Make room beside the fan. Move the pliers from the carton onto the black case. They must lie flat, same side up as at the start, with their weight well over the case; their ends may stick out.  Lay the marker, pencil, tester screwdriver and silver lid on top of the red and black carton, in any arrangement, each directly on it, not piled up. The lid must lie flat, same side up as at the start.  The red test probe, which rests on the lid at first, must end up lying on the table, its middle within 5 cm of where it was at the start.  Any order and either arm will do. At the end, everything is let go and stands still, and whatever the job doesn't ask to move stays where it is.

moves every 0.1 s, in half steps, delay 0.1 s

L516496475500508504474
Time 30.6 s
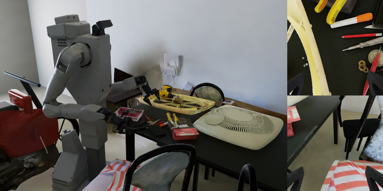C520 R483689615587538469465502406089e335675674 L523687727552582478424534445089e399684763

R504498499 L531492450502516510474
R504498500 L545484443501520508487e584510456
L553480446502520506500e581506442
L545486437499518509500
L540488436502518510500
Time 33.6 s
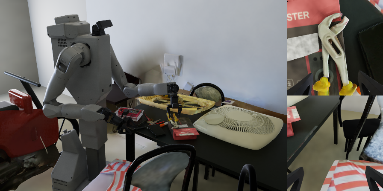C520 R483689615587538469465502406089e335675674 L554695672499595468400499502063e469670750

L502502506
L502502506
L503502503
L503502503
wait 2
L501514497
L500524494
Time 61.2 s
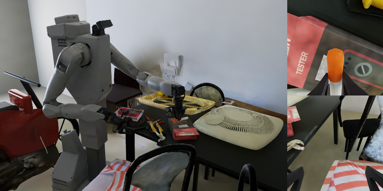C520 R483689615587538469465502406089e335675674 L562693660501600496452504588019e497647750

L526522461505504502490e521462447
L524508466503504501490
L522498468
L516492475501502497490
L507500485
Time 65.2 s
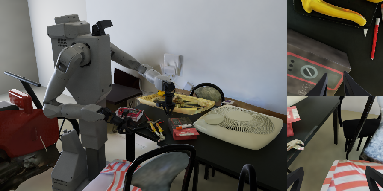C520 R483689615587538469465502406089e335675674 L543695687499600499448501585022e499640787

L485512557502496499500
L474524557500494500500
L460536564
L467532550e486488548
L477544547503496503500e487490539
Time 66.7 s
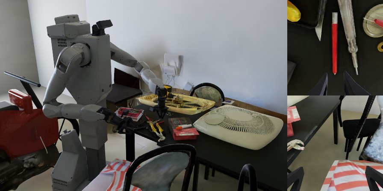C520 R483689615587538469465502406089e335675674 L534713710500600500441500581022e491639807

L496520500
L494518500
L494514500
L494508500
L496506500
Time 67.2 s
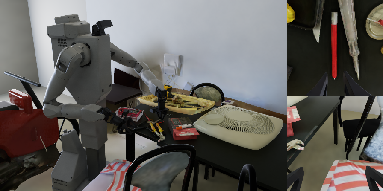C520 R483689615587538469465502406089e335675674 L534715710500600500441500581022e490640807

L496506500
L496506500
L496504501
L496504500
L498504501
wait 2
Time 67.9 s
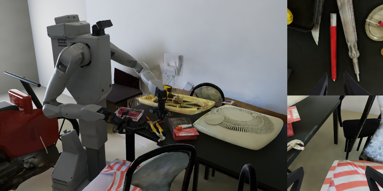C520 R483689615587538469465502406089e335675674 L533716710500600500442500581022e490640807

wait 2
L500510500
L500520500
L497522499
L497520499
L499516496
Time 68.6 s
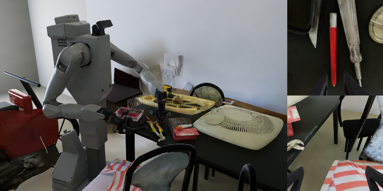C520 R483689615587538469465502406089e335675674 L533719710500600500442500581022e490641806

L501514497
L499514498
L500514500
L500508500500500500478
L500502500500500500478
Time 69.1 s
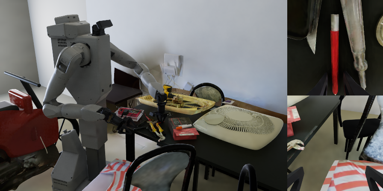C520 R483689615587538469465502406089e335675674 L533722709500600500442500581016e489642805

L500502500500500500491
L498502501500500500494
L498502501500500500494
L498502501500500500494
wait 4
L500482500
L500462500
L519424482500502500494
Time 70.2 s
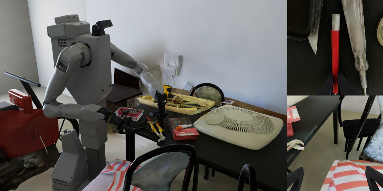C520 R483689615587538469465502406089e335675674 L532721708499600499443500582007e491641804

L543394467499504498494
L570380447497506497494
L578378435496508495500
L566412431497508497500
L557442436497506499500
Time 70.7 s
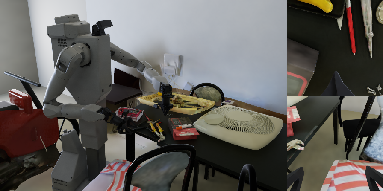C520 R483689615587538469465502406089e335675674 L543701701500600501446499584000e497637799

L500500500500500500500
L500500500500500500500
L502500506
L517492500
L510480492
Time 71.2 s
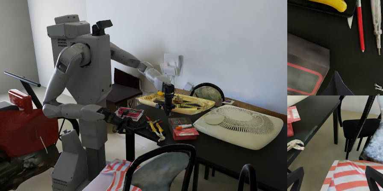C520 R483689615587538469465502406089e335675674 L545701698498600502448498585000e499636794

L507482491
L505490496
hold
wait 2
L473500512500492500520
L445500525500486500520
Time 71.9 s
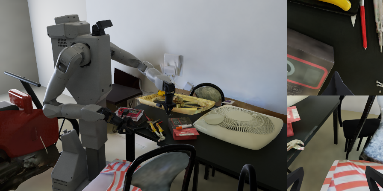C520 R483689615587538469465502406089e335675674 L545698696500600500447500585004e499636795

L443504525500488500515
L450530538503486501500
L452544537503482501500
L456538525501486502500e484502532
L465546519500488500500e485504523
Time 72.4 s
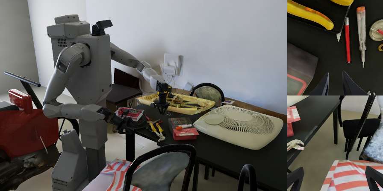C520 R483689615587538469465502406089e335675674 L533701700500600500438500578019e495637801

L480544516501486497500
L484540514500488500500
L481538513501490502500
L489536510
L496530508
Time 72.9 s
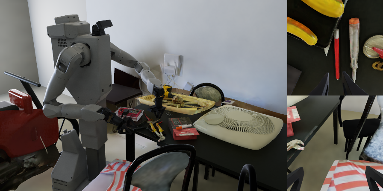C520 R483689615587538469465502406089e335675674 L527711703499600500431500572019e492640804

L500524504
L499522503
L500520504
L498518501
L497518499
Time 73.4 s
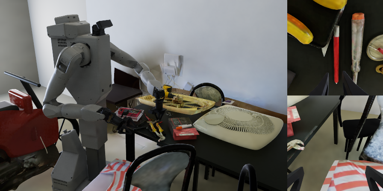C520 R483689615587538469465502406089e335675674 L528715704500600500430500571019e491641804

L498518501
L496514501
L494510502
L496506501
L498504501
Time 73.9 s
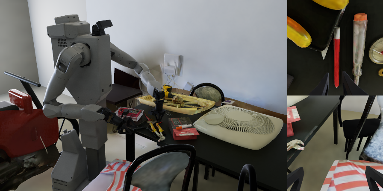C520 R483689615587538469465502406089e335675674 L528716704500600500430500571019e491642804

L498504501
L498506501
L498504501
L498504501
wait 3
L499510503
L499516503
L497520503
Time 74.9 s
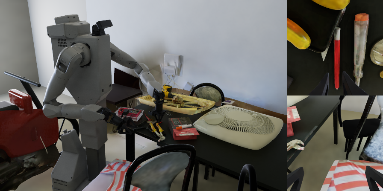C520 R483689615587538469465502406089e335675674 L528718704500600500430500571019e490642804

L496518501
L500514500
L501514502
L501514502
L498510501500500500481
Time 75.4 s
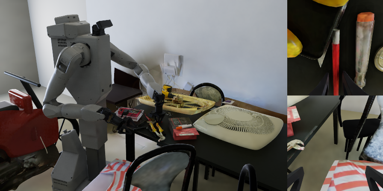C520 R483689615587538469465502406089e335675674 L528722705500600500430500571019e489643803

L497504499500500500481
L500502500500500500493
L498502501500500500494
L498502501500500500494
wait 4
L498456501
L498412501
L524390478500506500494
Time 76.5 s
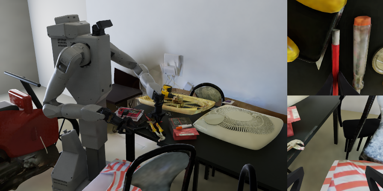C520 R483689615587538469465502406089e335675674 L524718704498600501431498573007e491642802

L565390463499510496494
L588400444496512495494
L581412430497514497494
L566438431497514499494
L562456437497512499494
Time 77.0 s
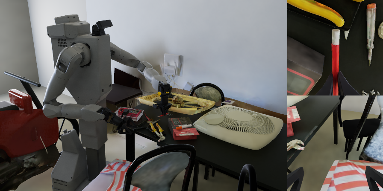C520 R483689615587538469465502406089e335675674 L540699695500600501438500578007e499636796

L558466444499510498494
L537476467
L536482463498506501494
L548486457498510501494e527476447
L565488451500508500494e531472435
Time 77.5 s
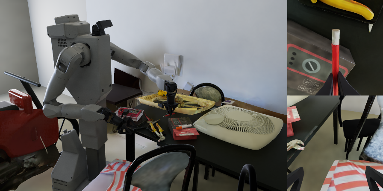C520 R483689615587538469465502406089e335675674 L550695685500600500444500583007e504634783

L544478458
L541478455497506499494
L548488452497510499494
L564494449499508498494
L539486460
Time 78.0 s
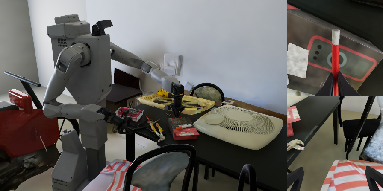C520 R483689615587538469465502406089e335675674 L563696675499600501450499587007e509631769

L530494461497506499494
L531510467498508501494e508486452
L535518474500504500494e507486450
L530510476502504499494
L522500473
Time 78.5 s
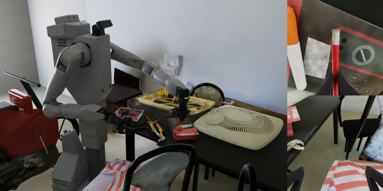C520 R483689615587538469465502406089e335675674 L570701669500600502455498589007e510629758

L515490477497504499494
L509494490
L508502497
L506508500
L504508500
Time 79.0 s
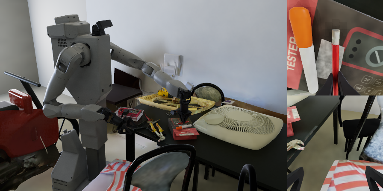C520 R483689615587538469465502406089e335675674 L572702666500600500456500590007e510629753

L501506497
L500506496
L502508499
L502502499500500500515
L502498499500500500515
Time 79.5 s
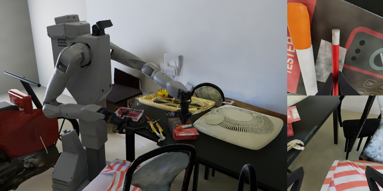C520 R483689615587538469465502406089e335675674 L572704666500600500456500590008e509630753

L502494499500500500512
L504494499
L504494499
L501494497
L502496499
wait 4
L499478498
L500456500
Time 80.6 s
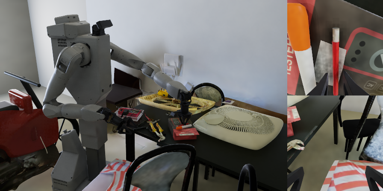C520 R483689615587538469465502406089e335675674 L571704666499600500457500590020e509630754

L482456521500494500500
L467466542499490498500
L458482566500486500500
L471500560503488501500
L462508554501490502509
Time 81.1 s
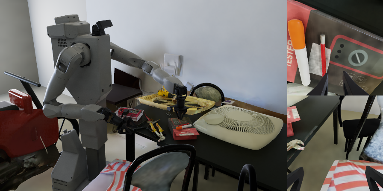C520 R483689615587538469465502406089e335675674 L564696673501600500452501588020e510629766

L454504555500488500509
L442502556501490502505
L461502544501492502500
L468504552501490502500
L458500554500488500500
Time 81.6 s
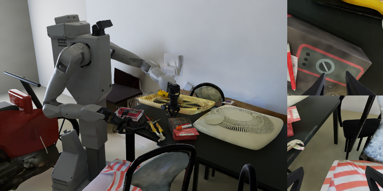C520 R483689615587538469465502406089e335675674 L553696681501600500446500584028e507630779

L446502561500488500500
L460506549501490502500
L463508550501490502500
L457504552500488500500e484490559
L444504555500488500500e479488565
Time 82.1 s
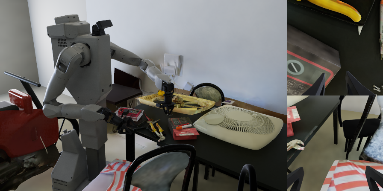C520 R483689615587538469465502406089e335675674 L543696692501600499439501579029e503631792

L467504549503490501500
L467516549503490501500
L459526549501488502500
L444532555501488502500
L462528546501490502500
